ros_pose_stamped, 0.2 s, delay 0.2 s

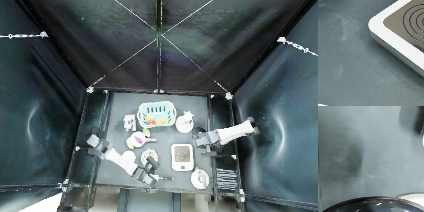R 39 -320 132, 20 3 -98, -15 99 0, 23. L -153 -10 47, 61 -57 -55, -68 -73 1, 28. Camera -268 -30 1331, 39 1 -92, 2 -100 0
right_pose: {position: {x: 0.0391, y: -0.3196, z: 0.1317}, orientation: {x: -0.074, y: 0.992, z: 0.006, w: 0.102}}
right_gripper: {position: 0.0227}
left_pose: {position: {x: -0.1532, y: -0.0096, z: 0.0474}, orientation: {x: 0.820, y: -0.320, z: 0.440, w: 0.179}}
left_gripper: {position: 0.0280}

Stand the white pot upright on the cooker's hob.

right_pose: {position: {x: 0.0391, y: -0.3195, z: 0.1315}, orientation: {x: -0.074, y: 0.992, z: 0.005, w: 0.102}}
right_gripper: {position: 0.0000}
left_gripper: {position: 0.0000}
